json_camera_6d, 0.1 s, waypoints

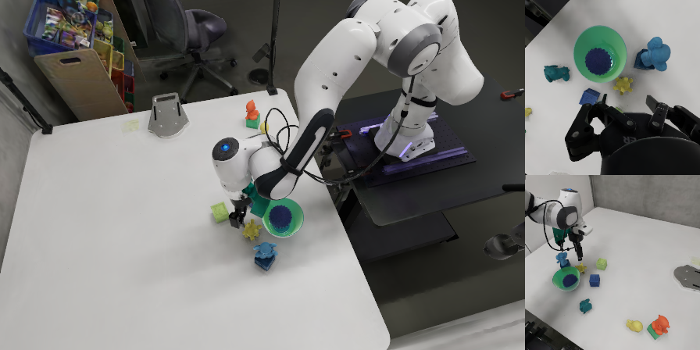R -47 131 974, 12 57 81, -42 77 -48, 87. Camera 1040, 0 -54 -84
{"arm": {"position": [-0.047, 0.131, 0.974], "rotation": [0.900, 0.282, -0.332, -0.419, 0.773, -0.478], "gripper": 0.087}}

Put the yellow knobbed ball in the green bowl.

{"arm": {"position": [-0.061, 0.146, 0.997], "rotation": [0.855, 0.275, -0.439, -0.480, 0.738, -0.474], "gripper": 0.088}}
